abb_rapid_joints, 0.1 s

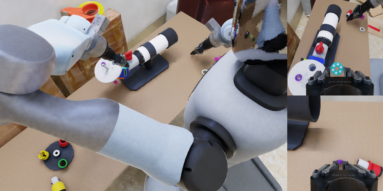R joints -135 4 63 116 92 -16 23, 369 -410 487, 50 2 -86, 3 -100 0, 11. L joints 110 63 -67 -100 -96 22 36, 434 1 703, -6 -49 -87, -98 -14 14, 34. Camera -15 357 1415, 36 -37 -86, -72 -70 0
T_ROB_R: MoveAbsJ [-135.0,3.9,62.6,115.7,92.2,-16.4,23.4], vmax, fine, tool0;
T_ROB_R: g_MoveTo 10.8;
T_ROB_L: MoveAbsJ [109.7,63.4,-67.0,-100.4,-95.6,22.0,35.7], vmax, fine, tool0;
T_ROB_L: g_MoveTo 34.1;

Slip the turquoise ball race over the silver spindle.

T_ROB_R: MoveAbsJ [-134.8,4.3,62.9,116.0,92.1,-16.8,23.5], vmax, fine, tool0;
T_ROB_R: g_MoveTo 0.0;
T_ROB_L: MoveAbsJ [108.2,63.3,-65.3,-99.7,-96.8,21.4,36.7], vmax, fine, tool0;
T_ROB_L: g_MoveTo 0.0;
